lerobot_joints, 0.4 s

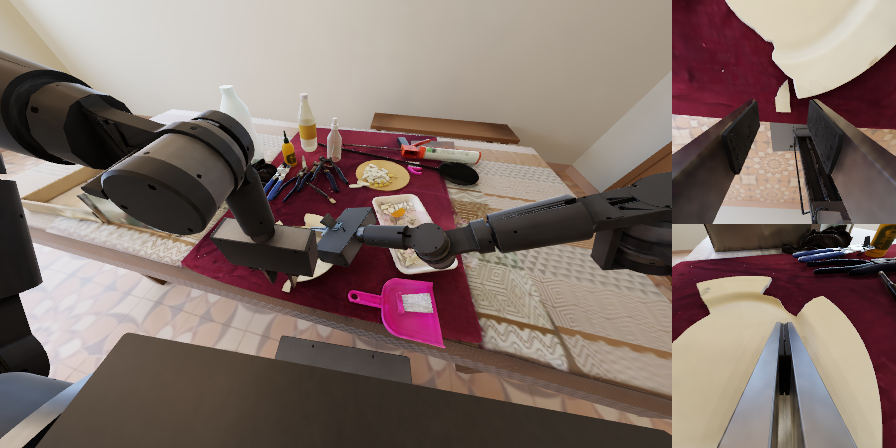R joints -4 89 144 88 -16 -20 -66, 471 120 22, 34 80 -49, 92 -39 0, 0. L joints -51 84 16 -109 -137 70 -85, 312 152 49, 0 0 -100, -3 -100 0, 40. Torso joints 398. Base. Head 9 49. Camera 148 13 438, 65 9 -75, 14 -99 0
{"right_j1.pos": -4.2, "right_j2.pos": 88.8, "right_j3.pos": 144.4, "right_j4.pos": 87.7, "right_j5.pos": -15.7, "right_j6.pos": -19.6, "right_j7.pos": -65.7, "right_grip.pos": 0, "left_j1.pos": -50.5, "left_j2.pos": 84.1, "left_j3.pos": 16.1, "left_j4.pos": -108.9, "left_j5.pos": -137.4, "left_j6.pos": 70.2, "left_j7.pos": -85.2, "left_grip.pos": 46, "t1.pos": 398.3, "forward.pos": 0.0, "left.pos": 0.0, "turn_left.pos": 0.0, "pan.pos": 8.5, "tilt.pos": 48.6}

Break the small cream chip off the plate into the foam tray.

{"right_j1.pos": -3.5, "right_j2.pos": 88.1, "right_j3.pos": 144.4, "right_j4.pos": 87.6, "right_j5.pos": -15.2, "right_j6.pos": -18.0, "right_j7.pos": -65.8, "right_grip.pos": 0, "left_j1.pos": -50.2, "left_j2.pos": 84.1, "left_j3.pos": 16.0, "left_j4.pos": -110.0, "left_j5.pos": -136.7, "left_j6.pos": 69.6, "left_j7.pos": -85.2, "left_grip.pos": 27, "t1.pos": 398.3, "forward.pos": 0.0, "left.pos": 0.0, "turn_left.pos": 0.0, "pan.pos": 8.5, "tilt.pos": 48.5}
